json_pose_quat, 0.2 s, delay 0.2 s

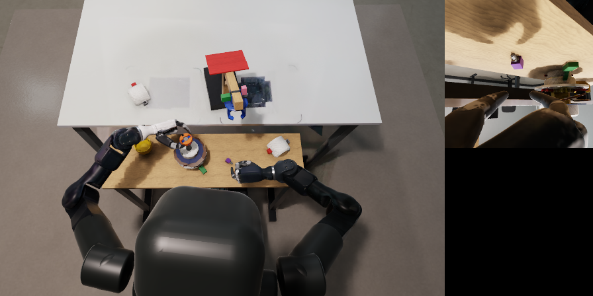R 385 -79 -22, 66 56 -50, -65 76 -1, 26, tips -1 90 168, 6 138 173, -6 102 117, -26 105 118, -44 107 116. L 435 108 102, -28 -81 -52, 94 -33 0, 46, tips -6 74 182, -5 140 187, 9 98 122, 27 101 123, 45 104 119. Camera 12 -37 1085, 37 1 -93, 4 -100 0
{"right": {"position": [0.385, -0.079, -0.022], "rotation": [0.469, -0.302, 0.813, 0.169], "gripper": 0.026, "thumb": [-0.001, 0.090, 0.168], "index": [0.006, 0.138, 0.173], "middle": [-0.006, 0.102, 0.117], "ring": [-0.026, 0.105, 0.118], "little": [-0.044, 0.107, 0.116]}, "left": {"position": [0.435, 0.108, 0.102], "rotation": [0.287, 0.710, 0.504, -0.400], "gripper": 0.046, "thumb": [-0.006, 0.074, 0.182], "index": [-0.005, 0.140, 0.187], "middle": [0.009, 0.098, 0.122], "ring": [0.027, 0.101, 0.123], "little": [0.045, 0.104, 0.119]}}

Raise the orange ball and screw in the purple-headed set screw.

{"right": {"position": [0.394, -0.069, -0.050], "rotation": [0.479, -0.356, 0.795, 0.107], "gripper": 0.032}, "left": {"position": [0.435, 0.108, 0.101], "gripper": 0.030, "thumb": [-0.006, 0.073, 0.182]}}
